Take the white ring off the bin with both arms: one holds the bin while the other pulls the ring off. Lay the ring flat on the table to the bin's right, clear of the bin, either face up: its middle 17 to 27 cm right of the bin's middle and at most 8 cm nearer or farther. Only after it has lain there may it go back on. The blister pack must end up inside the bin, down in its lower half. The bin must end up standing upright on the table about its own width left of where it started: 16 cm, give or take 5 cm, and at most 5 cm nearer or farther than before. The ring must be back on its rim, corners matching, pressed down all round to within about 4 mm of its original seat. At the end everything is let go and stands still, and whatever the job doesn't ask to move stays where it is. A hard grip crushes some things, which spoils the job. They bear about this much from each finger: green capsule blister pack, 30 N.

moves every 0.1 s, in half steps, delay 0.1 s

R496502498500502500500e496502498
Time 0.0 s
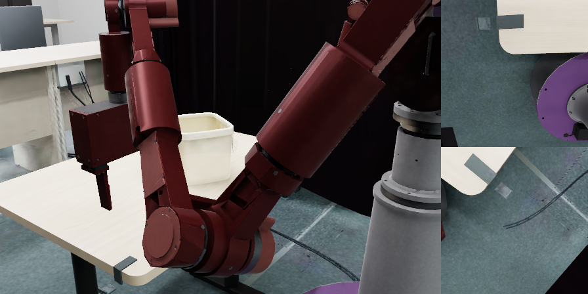C521 R583592581482597515496484599092e670570561 L462587418501600503562498579092e493568353

R484504495498508501500e482506496 L495500494
R467506489497516502500e464512492 L495502494
R451510484495522504500e445516486 L498502497
R433510477494526505500e430518482 L498500497
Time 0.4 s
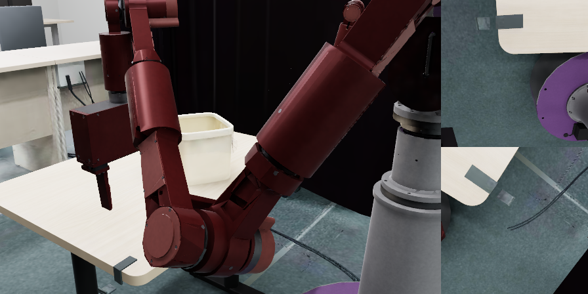C521 R577594580482597515509486599092e663572560 L462587418501600503562497579092e493568353

R422510468494530505500e415518479 L496500495
R410506462494534505500e404514474
R400500452495538504500e391510471
R392490448499538506500e383502467
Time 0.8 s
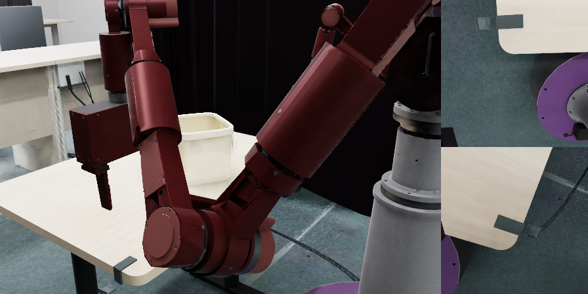C521 R559596573484597515536491593092e644575554 L462587418501600503562498579092e493568353

R386482440500538507500e381496461
R387472435503538508500e379486458
R386462430506538508500e381478457
R389452428510536510500e384470454
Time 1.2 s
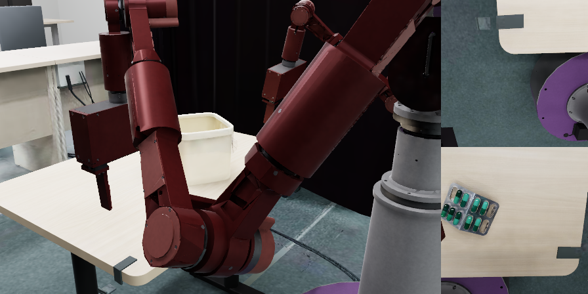C521 R535592560485596523564492577092e620572546 L462587418500600503562498579092e493568353

R399444428514534512500e393464453
R409438428514532515500e404460451
R418432429516530518500e411458451
R428432436518528517500e423458453
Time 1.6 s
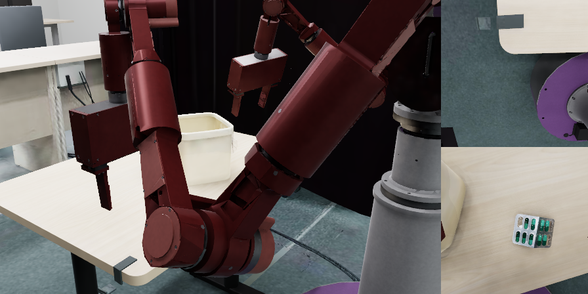C521 R516580546483591537583493556092e600565536 L462587418500600503562498579092e493568353

R439432441516524518500e433458457
R452438449515520516500e447464462
R463446457514514515500e459468468
R473460467510510513500e472478476
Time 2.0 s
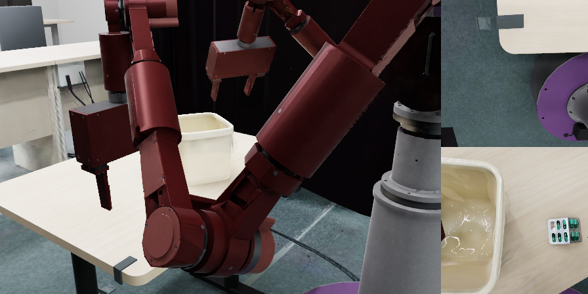C521 R504567534479583551592499540092e587558528 L462587418500600503562498579092e493568353

R485476479505506506500e484486485
R494490489e492494493
R499496496
hold
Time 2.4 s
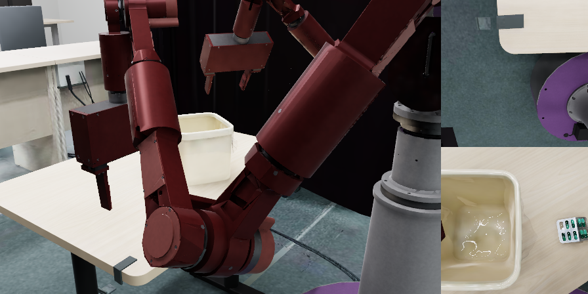C521 R503565533478582553592500538092e587558526 L462587418500600503562498579092e493568353

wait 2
R500546503e523522501
R505638504e564560500
R513660498e573564498
R514582499e539530499
R504516499
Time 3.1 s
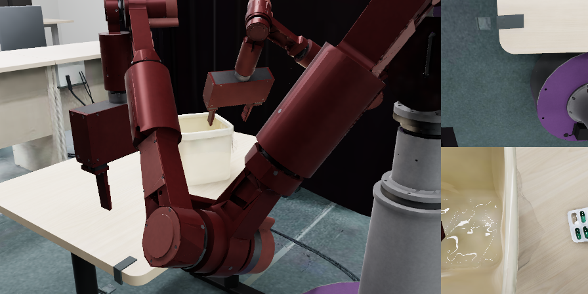C521 R505589533479582553592499538092e595565526 L462587418500600503562498579092e493568353

hold
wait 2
L498502517502502499500e498500511
L494506562506506498500e490498540
L490510617510514497500e482496576
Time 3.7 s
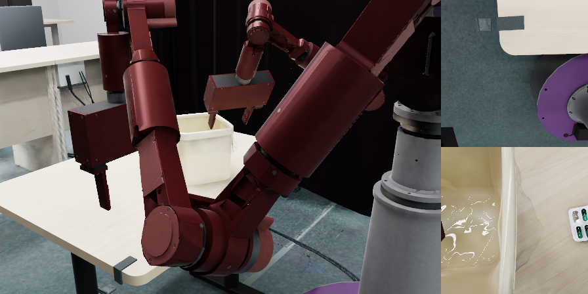C521 R505589533479582553592499538092e596565526 L461587422501600504563496578092e491567359

L489506667515520496500e475488611
L495498705516524498500e473474635
L502486728517528502500e474458649
L510472739515532506500e479442660
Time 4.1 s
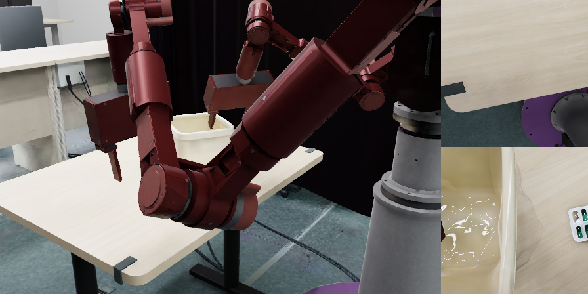C521 R505589533479582553592499538092e596565526 L460588464504599515576487564092e487562384

L520462735513532510500e487428657
L523454712511530514500e496420642
L524450684510526517500e506420622
L524452649508522517500e511428599
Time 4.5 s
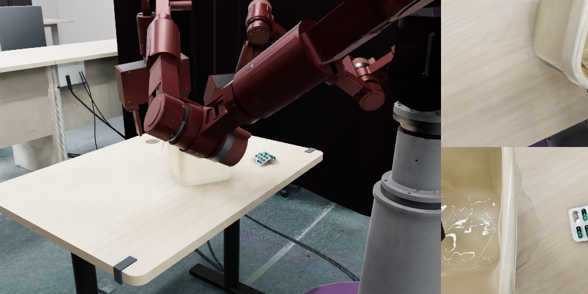C521 R505589533479582553592499538092e596565526 L465579510498597523589491545092e485548412

L518460609505516514500e513440575
L510472564504508509500e509464543
L505488524e502486516
hold
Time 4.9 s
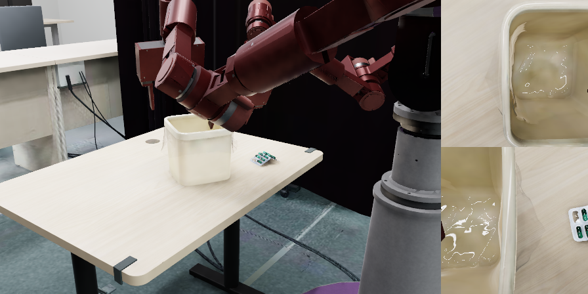C521 R505589533479582553592499538092e596565526 L468573526493596526593496537092e487539424

hold
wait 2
L498532507e498502497
L493604518e495512484
L486656515e495518476
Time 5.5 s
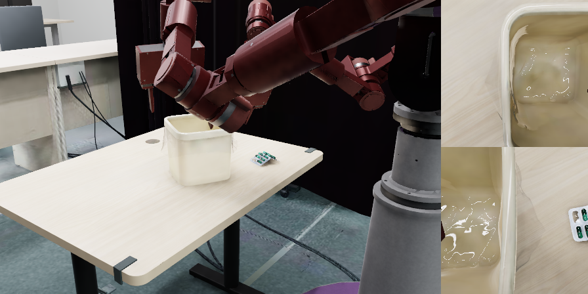C521 R505588533479582553592499538092e596565526 L467583528493596526593497536092e487539423

L488630504e497516480
L494556499e500506493
L499512498
hold
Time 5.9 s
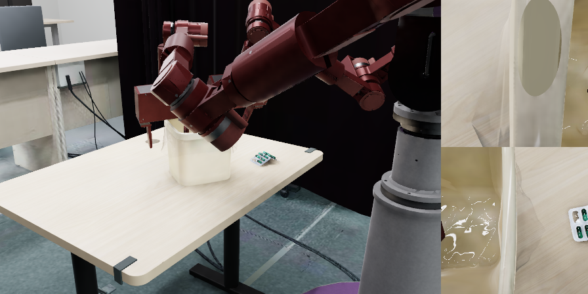C521 R505588533479582553592499538092e596565526 L465600527493597525593497538092e486542420

hold
hold
R500504500500502500491 L500502500500500500491
R500504500500500500491 L500504500500500500491
R500504500500500500482 L500504500500500500482
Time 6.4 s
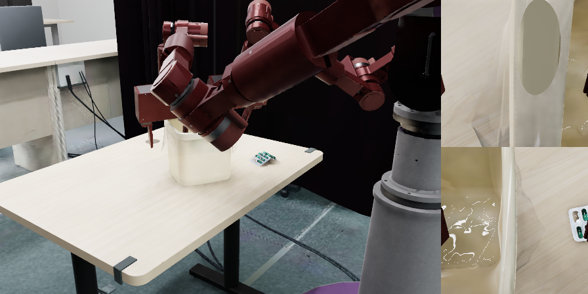C521 R505589533479582553593499538085e596565526 L465600528493596525593497538084e486542420

R500504500500500500482 L500506500500500500482
R500504500500500500482e497496520 L500506500500500500482
R500506500500500500482e497494522 L500504500500500500482e489490498
R500504500500500500482 L500504500500500500482e486488498
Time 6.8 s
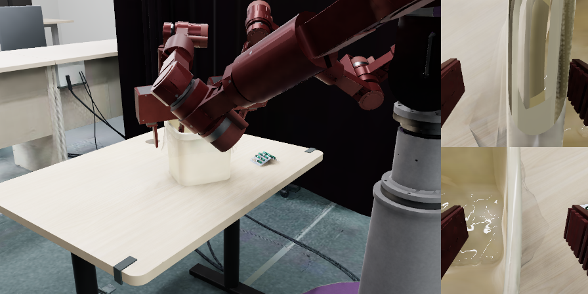C521 R505589532478582553592500538055e596565527 L466602528494596525593496537055e486542420

R500504500500500500482 L497506500500500500482
R500504500500500500482 L497502500500500500482
R500502500500500500482 L500500500500500500482
R500500500500500500482e498496511 L500502500500500500482
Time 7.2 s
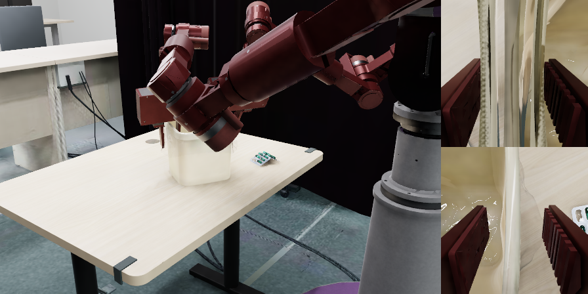C521 R505590532478582553592500538026e595565528 L466602528493596526593496537027e485541419

R502500499500500500483e498496511 L500500500500500500483
R500500500500500500486 L499500498500500500486
R500500500500500500490 L500502500500500500490
R500498500500500500492 L500500500500500500495
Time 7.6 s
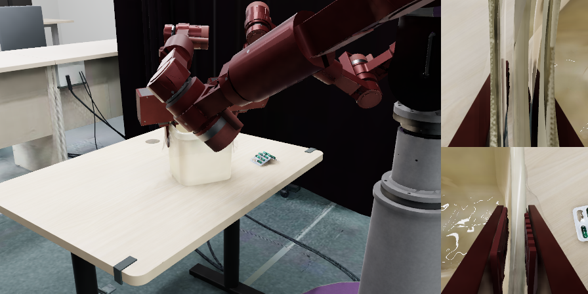C521 R504590532478582553592500539008e595564529 L466602528494596526593496537003e485541419

R500500500500500500495
R500500500500500500495
hold
L500502500
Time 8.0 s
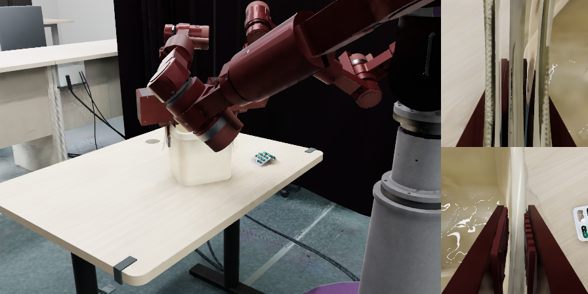C521 R504590532478582553592500538008e595564529 L466602528494596526593496537003e485541419

L500504500
L500506500
hold
Le493492500
Le493490500
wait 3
